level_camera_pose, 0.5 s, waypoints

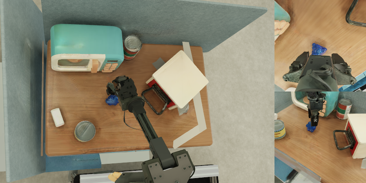R 178 870 182, 1 100 2, 77 0 -64, 50. Camera 932, 27 94 22, 96 -27 0
R544717296501600502577500436050

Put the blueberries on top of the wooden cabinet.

R543728294501600500578499437051
